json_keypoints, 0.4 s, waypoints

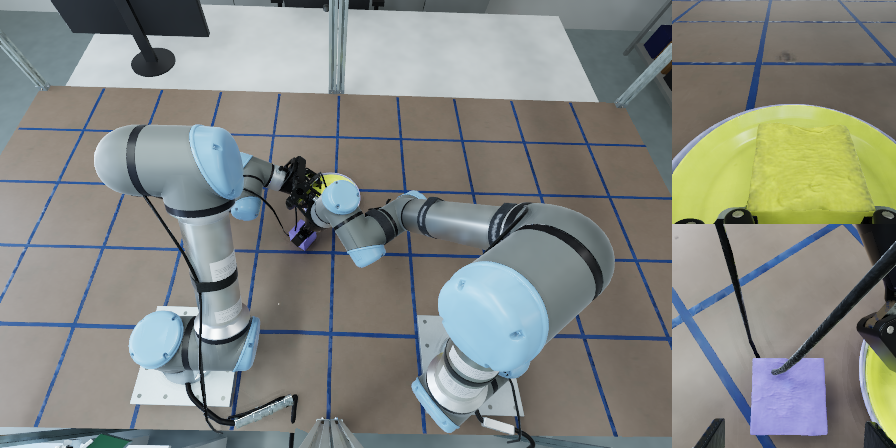R 342 77 95, 20 28 -94, 80 -60 -1, 88. L 493 26 44, 0 -85 -53, -100 0 0, 52. Camera -113 1 996, 47 -1 -88, 2 -100 2
{"right": {"points": [318.1, 44.0, 207.6, 299.0, 109.4, 95.1, 385.2, 45.0, 94.5]}, "left": {"points": [493.1, 127.6, 107.6, 457.2, 25.9, 43.8, 529.6, 25.9, 44.1]}}

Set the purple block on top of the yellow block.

{"right": {"points": [329.4, 61.6, 159.0, 308.6, 126.5, 46.5, 396.5, 64.5, 45.9]}, "left": {"points": [493.2, 128.6, 106.6, 477.7, 26.9, 42.8, 509.4, 26.9, 43.0]}}
